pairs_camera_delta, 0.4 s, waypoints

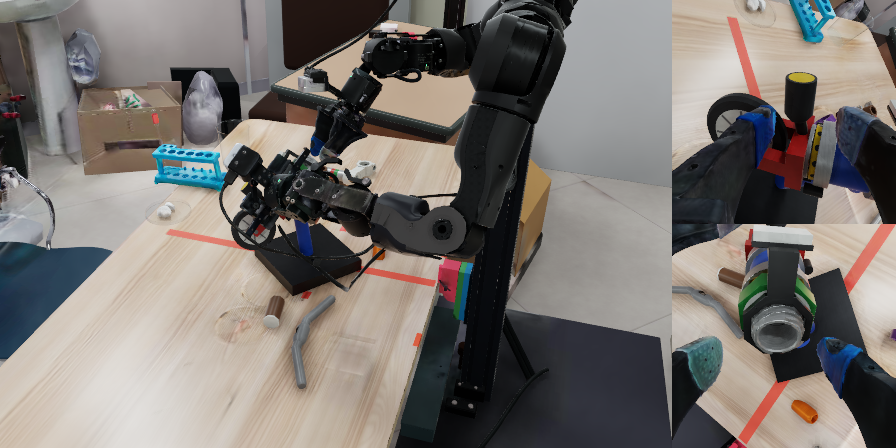R -28 -116 1194, -54 84 9, -29 -28 92, 58. L -127 -55 1153, -46 -9 88, 55 -81 21, 37. Camera 776, 0 -84 -55

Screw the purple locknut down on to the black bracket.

R: position x=-1 y=-71 z=+25 rotation rx=+8.8 ry=+4.1 rz=+10.7 grip=+1 | L: position x=+0 y=+0 z=+0 rotation rx=+0.0 ry=+0.0 rz=+0.1 grip=+1
